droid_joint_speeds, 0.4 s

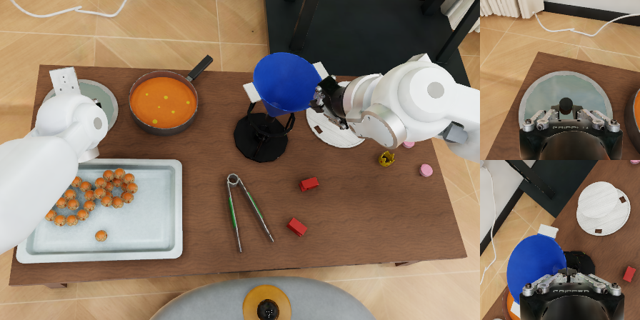R joints 7 51 -56 108 147 34 71, 542 -91 452, 51 3 -86, -68 -59 -43, 1. L joints 20 -44 39 -69 -96 20 -36, 653 371 251, 59 15 -79, 25 -97 0, 22. Camera 158 198 1068, 39 -20 -90, -10 -98 18

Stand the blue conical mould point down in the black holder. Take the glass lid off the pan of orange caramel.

[-0.02, 0.00, 0.03, 0.00, -0.02, -0.01, 0.02, 1.00, -0.01, 0.00, 0.01, 0.00, -0.01, 0.00, 0.00, 0.94]
